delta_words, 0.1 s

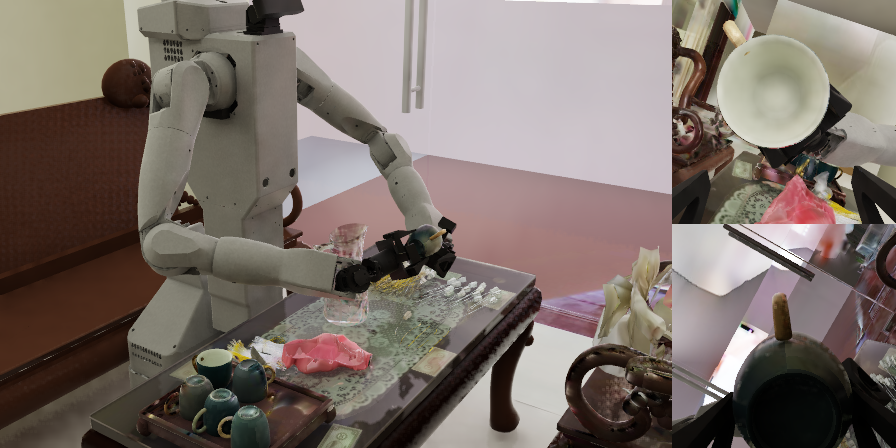R 200 658 1651, 78 -17 60, 41 87 -28, 70. L 221 707 1717, -37 -38 -85, -80 -34 50, 88. Camera 912, 0 34 94, 100 0 0

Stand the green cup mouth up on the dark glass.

R up 4 tipaway 1 tipright 1 close 41 L right 0 tipaway 0 open 2
